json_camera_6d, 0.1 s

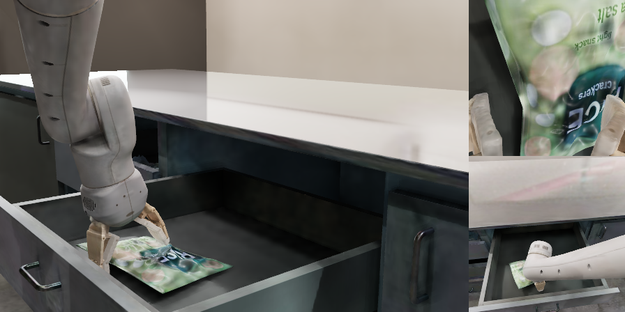R -161 170 876, 17 90 40, 64 -41 65, 113. Camera 138, 0 -98 -21
{"arm": {"position": [-0.161, 0.170, 0.876], "rotation": [-0.744, -0.144, 0.652, 0.645, -0.409, 0.645], "gripper": 0.113}}

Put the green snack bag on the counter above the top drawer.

{"arm": {"position": [-0.165, 0.162, 0.867], "rotation": [-0.745, -0.140, 0.652, 0.607, -0.550, 0.574], "gripper": 0.095}}
